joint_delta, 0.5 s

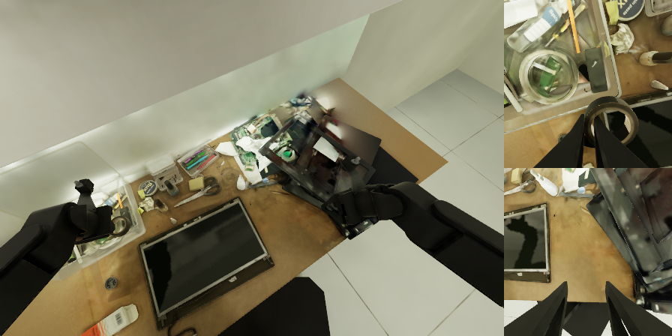R joints -4 43 39 -109 -57 -13 52, 415 -171 164, 26 45 -85, 40 -86 -33, 39. L joints -14 -44 -13 100 50 30 -61, 377 397 114, 19 2 -98, 26 -96 3, 10. Torso joints 0. Base. Camera 217 26 694, 50 0 -86, 0 -100 0

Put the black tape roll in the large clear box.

R500500500500500500500501 L468465636353585411536493 B500500500
